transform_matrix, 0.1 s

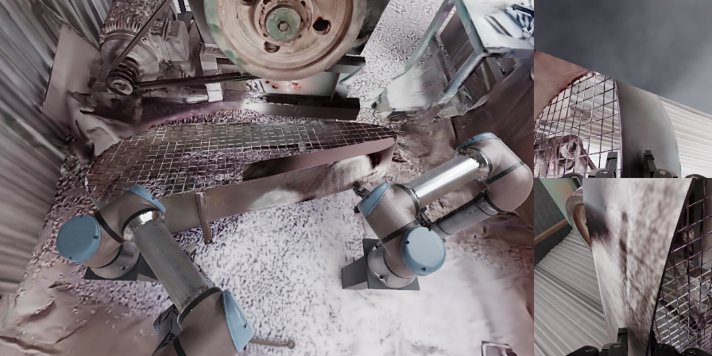R 349 -413 365, 41 74 54, 56 26 -78, 18. L 106 374 388, 66 65 37, -47 -2 88, 25. Camera -168 -29 1447, 44 -1 -90, 3 -100 2
right matrix: 0.719 0.564 0.405 0.349 -0.622 0.264 0.737 -0.413 0.309 -0.783 0.541 0.365; gripper: 0.018
left matrix: -0.584 -0.472 0.660 0.106 0.756 -0.022 0.654 0.374 -0.294 0.881 0.370 0.388; gripper: 0.025

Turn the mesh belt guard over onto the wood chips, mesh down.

right matrix: 0.726 0.558 0.402 0.352 -0.621 0.282 0.731 -0.423 0.294 -0.781 0.551 0.377; gripper: 0.000
left matrix: -0.579 -0.478 0.661 0.111 0.763 -0.030 0.646 0.365 -0.289 0.878 0.382 0.413; gripper: 0.000
